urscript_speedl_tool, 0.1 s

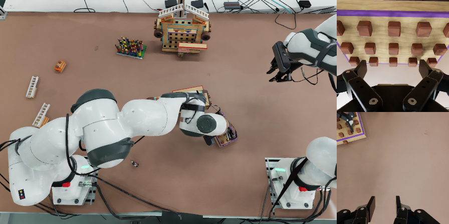R 472 838 464, -23 97 -1, -12 -1 99, 38. L 300 1003 269, 48 85 21, -41 1 91, 88. Camera 1044, -1 95 33, 100 1 0

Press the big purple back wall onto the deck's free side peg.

speedl(in_tool([0.000, 0.000, 0.000, 0.00, 0.00, 0.00]), a=5) # right
rq_move(145) # right
speedl(in_tool([0.000, 0.000, 0.000, 0.00, 0.00, 0.00]), a=5) # left
rq_move(1) # left
